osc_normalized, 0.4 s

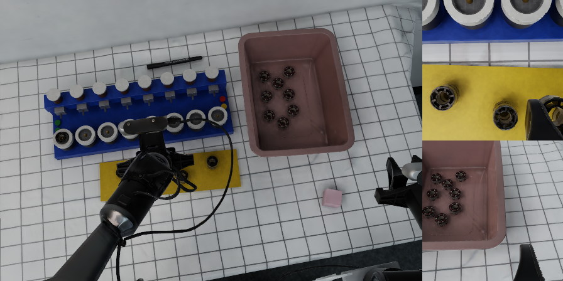R 209 -330 234, 82 -12 -56, -13 -99 1, 37. L 342 99 110, 37 -3 -93, -9 -100 0, 24. Camera 99 40 953, 29 -6 -95, -21 -98 0

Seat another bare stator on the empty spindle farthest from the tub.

[0.000, 0.000, 0.000, 0.000, 0.000, 0.000, 0.25, 0.376, 0.583, 0.005, 0.003, 0.004, 0.008, 0.71]
